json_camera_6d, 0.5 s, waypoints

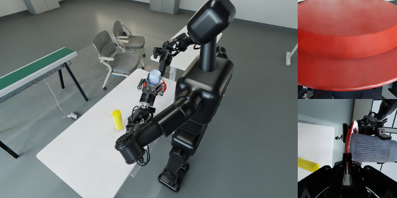R 60 -128 960, -33 87 -37, -7 -41 -91, 5. L 34 -125 861, 30 -92 26, -95 -26 17, 65. Camera 1010, 0 -71 -71
{"right": {"position": [0.060, -0.128, 0.960], "rotation": [0.940, 0.274, -0.202, -0.074, -0.414, -0.907], "gripper": 0.005}, "left": {"position": [0.034, -0.125, 0.861], "rotation": [0.094, 0.295, 0.951, -0.949, -0.261, 0.175], "gripper": 0.065}}

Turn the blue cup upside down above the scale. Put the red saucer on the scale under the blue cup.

{"right": {"position": [0.058, -0.126, 0.960], "rotation": [0.938, 0.243, -0.246, -0.118, -0.443, -0.889], "gripper": 0.000}, "left": {"position": [0.031, -0.121, 0.863], "rotation": [0.152, 0.315, 0.937, -0.948, -0.221, 0.228], "gripper": 0.023}}
